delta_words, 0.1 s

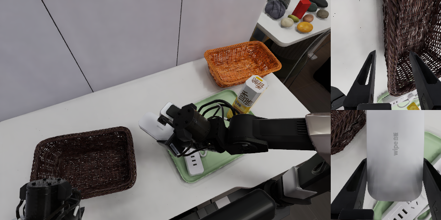R 2 517 224, -59 71 37, 58 5 81, 60. L -224 540 44, -10 90 43, -17 -44 88, 41. Camera 666, 0 86 51, 100 0 0

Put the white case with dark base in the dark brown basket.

R left 30 up 1 near 9 ccw 2 close 19 L up 6 near 3 tipaway 0 open 1
